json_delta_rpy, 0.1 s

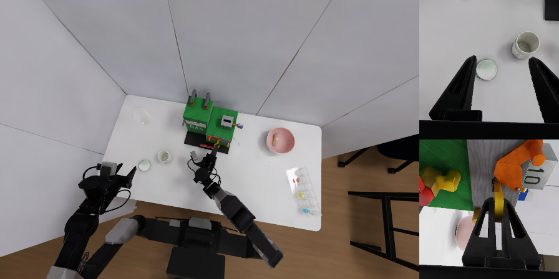R 439 -22 125, 96 -27 -5, 5 1 100, 7. L 264 332 242, 76 -2 -64, -2 -100 0, 58. Camera 235 -16 952, 27 4 -96, 16 -99 0

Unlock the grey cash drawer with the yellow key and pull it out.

{"right": {"position": {"x": 2.0, "y": -0.2, "z": 0.1}, "grip": 0.00}, "left": {"grip": 0.60}}
